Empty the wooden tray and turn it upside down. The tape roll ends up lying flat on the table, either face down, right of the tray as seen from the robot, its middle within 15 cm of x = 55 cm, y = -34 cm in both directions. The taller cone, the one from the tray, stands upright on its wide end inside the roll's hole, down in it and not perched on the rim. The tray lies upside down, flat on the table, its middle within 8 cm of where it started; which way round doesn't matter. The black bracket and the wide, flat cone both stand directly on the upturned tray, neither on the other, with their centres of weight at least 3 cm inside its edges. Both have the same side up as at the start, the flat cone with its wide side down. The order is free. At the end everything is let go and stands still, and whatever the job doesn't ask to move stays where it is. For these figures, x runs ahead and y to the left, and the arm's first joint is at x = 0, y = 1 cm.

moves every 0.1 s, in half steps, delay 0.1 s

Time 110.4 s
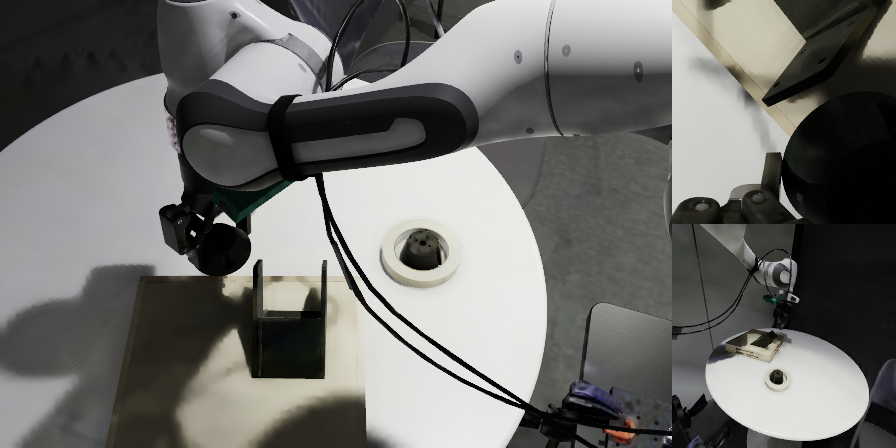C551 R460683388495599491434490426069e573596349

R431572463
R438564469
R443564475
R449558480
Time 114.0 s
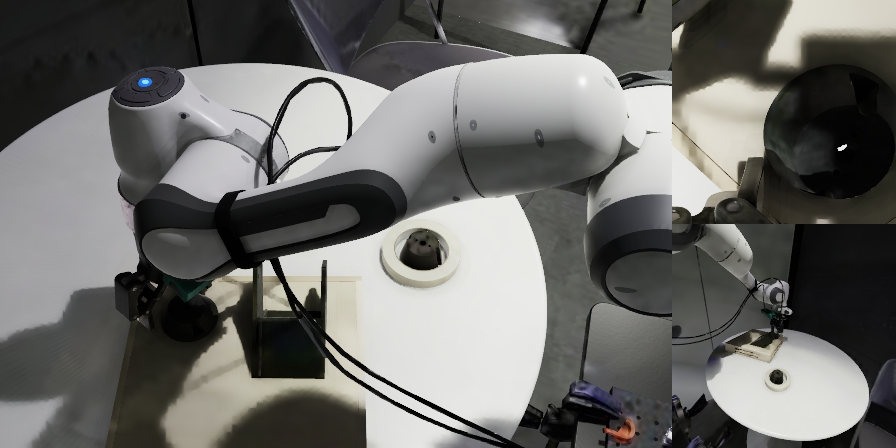C551 R446698381492599493434490425084e563606349

R516398496
R518434496
R518466496
R518490496497502495500
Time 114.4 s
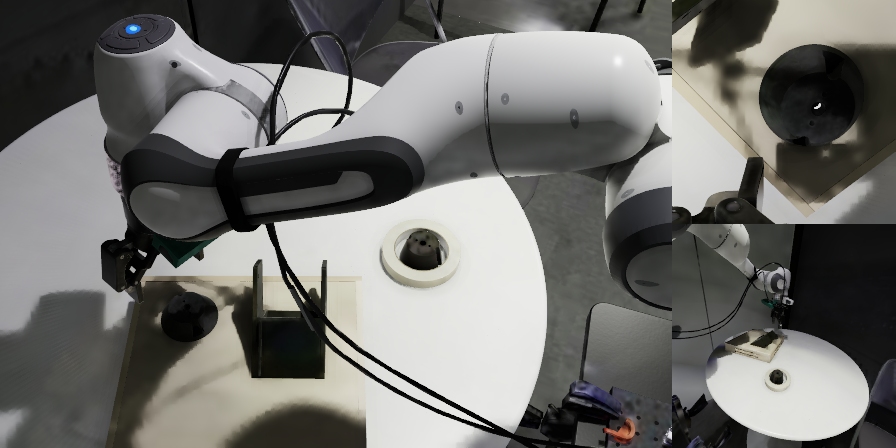C551 R446685381491599493435489425084e565604348

R516498496497502495500
R516498496497502495500
R516498496497502495500
R516498496497502495500
R516498496
R513498497
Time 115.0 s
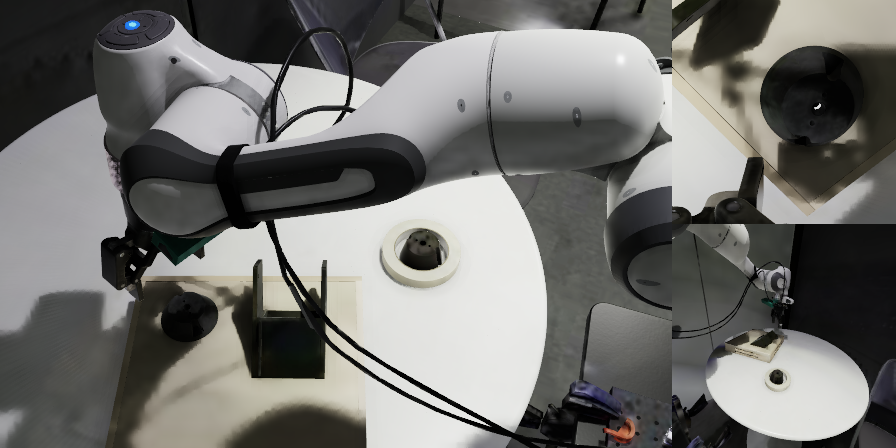C551 R446685381492599493434490425084e565604348

R509496496
R507494498
R503494497
R503494497
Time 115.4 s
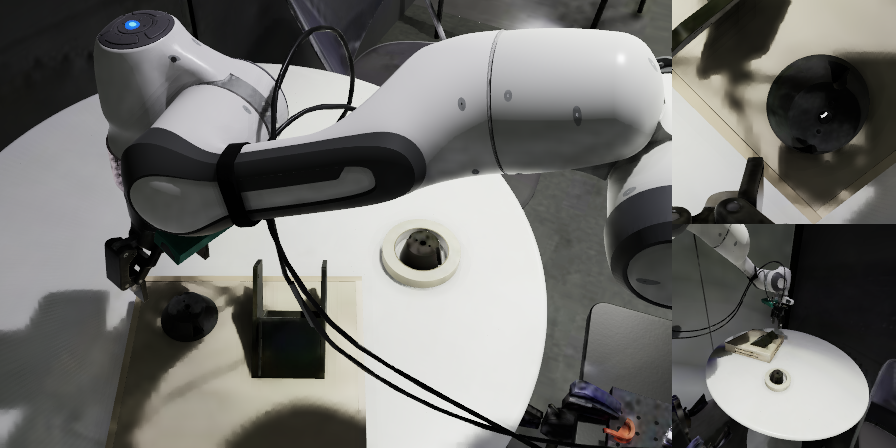C551 R447685381494600492434490426084e565603349

R501494496
R501496496
R501496496
R501496496
R501496498
R501496498
R501496498
R501496498
R501496498
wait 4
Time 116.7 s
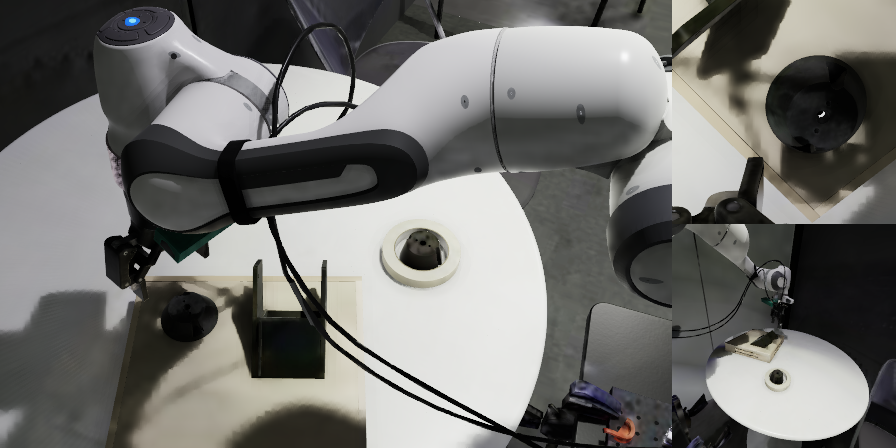C551 R447685381493599492434490426084e565603348

done
